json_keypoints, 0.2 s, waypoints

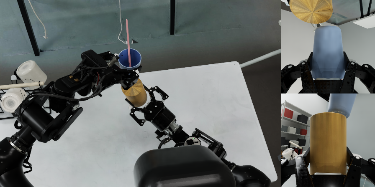R 471 9 227, 70 64 31, 61 -77 20, 71. L 498 10 372, 55 -71 -43, 79 61 0, 65. Camera -55 60 1231, 46 -6 -89, -14 -99 0
{"right": {"points": [386.9, -67.9, 189.9, 443.6, 43.8, 217.9, 499.2, -26.1, 235.8]}, "left": {"points": [431.8, 95.5, 423.5, 531.7, 36.0, 371.7, 464.7, -16.0, 371.8]}}

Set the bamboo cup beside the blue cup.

{"right": {"points": [368.1, -82.3, 188.9, 433.8, 23.6, 199.9, 470.9, -26.5, 233.2]}, "left": {"points": [452.8, 105.4, 422.3, 546.4, 40.8, 371.8, 495.0, -0.2, 371.7]}}
